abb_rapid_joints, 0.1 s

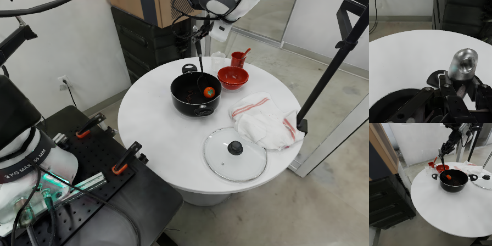R joints 5 47 -19 -86 68 112 53, 720 39 278, 15 71 -68, 98 -18 2, 23. Camera 73 -434 650, 49 43 -76, 63 -78 -4
MoveAbsJ [4.8,46.8,-19.1,-86.1,67.7,111.6,53.3], vmax, fine, tool0;
g_MoveTo 23.5;

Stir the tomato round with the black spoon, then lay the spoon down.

MoveAbsJ [6.4,41.0,-19.5,-95.8,74.5,121.0,57.6], vmax, fine, tool0;
g_MoveTo 0.1;
